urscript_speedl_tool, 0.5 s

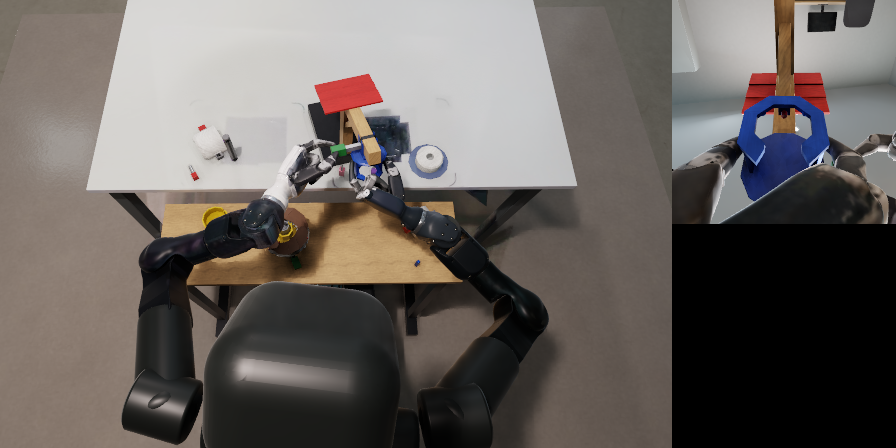R 72 834 479, -23 -19 95, -97 -2 -23, 57, tips 0 78 171, 6 150 175, -6 102 117, -26 105 118, -44 107 116. L 4 781 477, 91 -24 32, -24 31 92, 16, tips -6 85 180, -5 127 183, 9 98 122, 27 101 123, 45 104 119. Camera 1085, 0 93 37, 100 0 0

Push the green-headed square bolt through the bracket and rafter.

speedl(in_tool([0.000, 0.000, 0.000, 0.00, 0.00, 0.00]), a=5) # right
rq_move(223) # right
set_thumb([0.000, 0.000, 0.000]) # right
set_index([0.000, 0.000, 0.000]) # right
set_middle([0.000, 0.000, 0.000]) # right
set_ring([0.000, 0.000, 0.000]) # right
set_little([0.000, 0.000, 0.000]) # right
speedl(in_tool([-0.001, 0.000, 0.001, 0.00, 0.00, 0.00]), a=5) # left
rq_move(255) # left
set_thumb([0.000, 0.000, 0.000]) # left
set_index([0.000, 0.000, 0.000]) # left
set_middle([0.000, 0.000, 0.000]) # left
set_ring([0.000, 0.000, 0.000]) # left
set_little([0.000, 0.000, 0.000]) # left
